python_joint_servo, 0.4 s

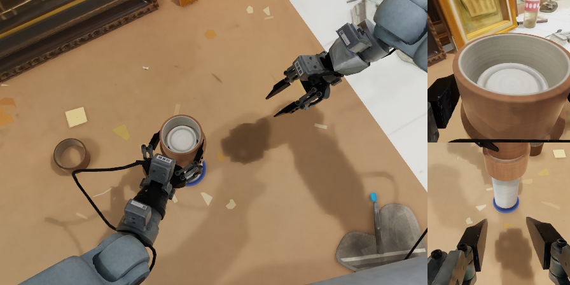R joints -11 38 -42 73 30 6 -68, 453 -146 269, -10 74 -67, 99 14 0, 42. L joints 39 -40 54 -97 -41 -24 -27, 447 51 234, 80 -55 -24, -56 -83 0, 86. Camera 112 67 1190, 30 -7 -95, -24 -97 0
right.servo_j([-0.184, 0.671, -0.735, 1.277, 0.523, 0.108, -1.184])
right.gripper.move(0.042)
left.servo_j([0.689, -0.696, 0.947, -1.698, -0.714, -0.411, -0.477])
left.gripper.move(0.086)

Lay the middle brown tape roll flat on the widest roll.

left.servo_j([0.693, -0.696, 0.947, -1.696, -0.712, -0.416, -0.476])
left.gripper.move(0.101)
